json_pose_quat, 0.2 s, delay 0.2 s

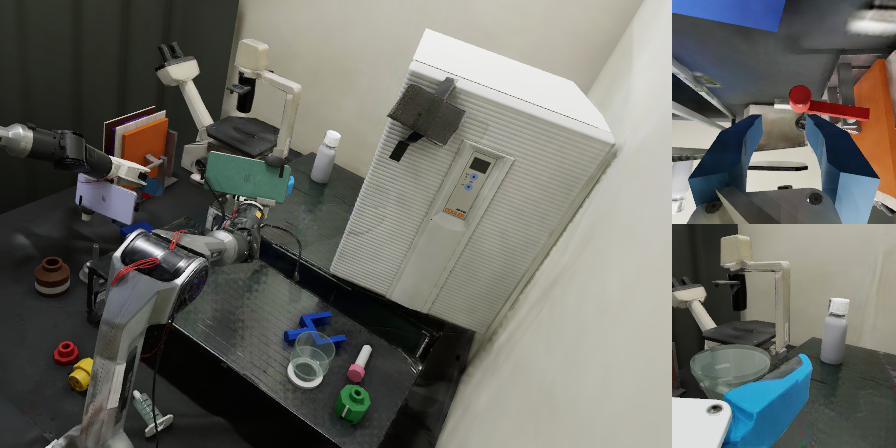R 607 -115 284, 90 44 1, 44 -90 0, 107. L 585 158 125, 80 0 -60, -2 100 -2, 40. Camera -253 -536 786, 83 21 -51, 40 -87 29
{"right": {"position": [0.607, -0.115, 0.284], "rotation": [0.159, -0.684, -0.158, -0.694], "gripper": 0.107}, "left": {"position": [0.585, 0.158, 0.125], "rotation": [0.450, -0.012, 0.893, -0.006], "gripper": 0.040}}

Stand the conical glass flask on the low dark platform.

{"right": {"position": [0.619, -0.106, 0.273], "rotation": [0.165, -0.685, -0.167, -0.690], "gripper": 0.109}, "left": {"position": [0.633, 0.098, 0.144], "rotation": [0.533, 0.073, 0.835, -0.120], "gripper": 0.041}}
